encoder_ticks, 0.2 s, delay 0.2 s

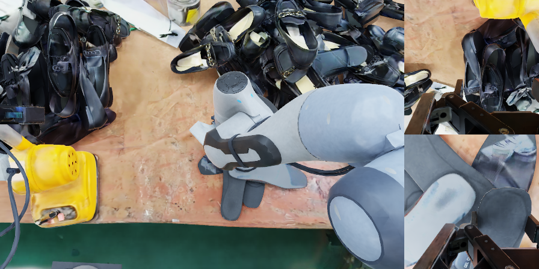R joints 5 16 21 -137 -15 146 86, 427 -93 40, -6 -7 -100, 74 67 -9, 60. L joints 4 -62 7 -159 2 125 7, 346 364 387, 46 0 -89, -2 100 -1, 87. Camera 69 -18 952, 40 2 -92, 4 -100 0
2103,2231,2284,490,1875,3712,3027,60,2098,1339,2128,233,2071,3471,2129,87

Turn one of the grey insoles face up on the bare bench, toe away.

2095,2156,2303,484,1943,3644,2974,39,2098,1339,2128,233,2071,3471,2129,87
